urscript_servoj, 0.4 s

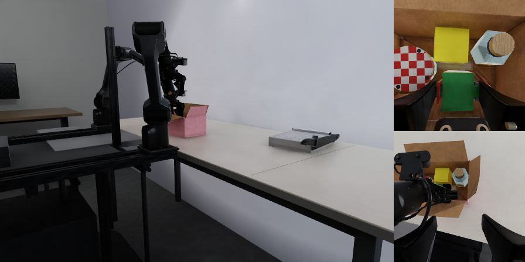R joints 57 61 -53 -17 59 50, 185 -129 232, 45 23 -86, 21 -97 -15, 72. L joints -59 112 -79 23 54 -79, 256 -21 89, 33 3 -94, 11 -99 0, 63. Camera -471 -1174 271, 58 79 -18, 80 -60 -1
servoj([0.9976, 1.0722, -0.9223, -0.2890, 1.0353, 0.8813]) # right
rq_move(72) # right
servoj([-1.0298, 1.9627, -1.3715, 0.3929, 0.9465, -1.3714]) # left
rq_move(94) # left

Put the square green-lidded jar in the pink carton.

rq_move(71) # right
servoj([-1.0243, 1.9674, -1.3437, 0.4129, 0.9068, -1.3925]) # left
rq_move(111) # left
